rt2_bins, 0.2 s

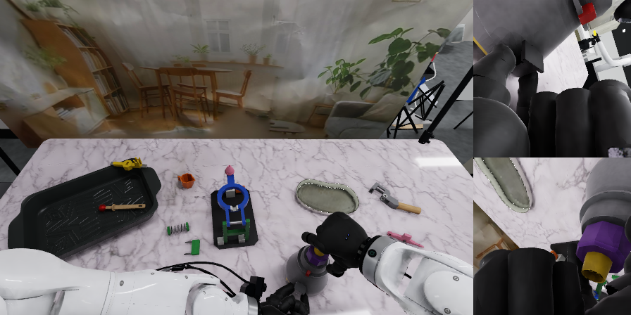R 336 -215 139, 2 4 -100, -91 -41 -4, 54, tips -32 -115 189, -16 -189 203, -24 -135 99, -2 -129 88, 10 -129 84. L 276 -164 25, 74 -45 -50, -52 -86 0, 14, tips -6 143 195, 2 159 183, -23 135 90, -9 132 79, 7 126 76. Camera 96 -11 705, 68 0 -73, 0 -100 1

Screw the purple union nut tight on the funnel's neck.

0 129 130 128 127 129 156 104 128 128 128 128 128 128 128 128 128 128 128 128 128 128 128 128 128 128 128 128 128 253 128 128 128 128 128 128 128 128 128 128 128 128 128 128 128
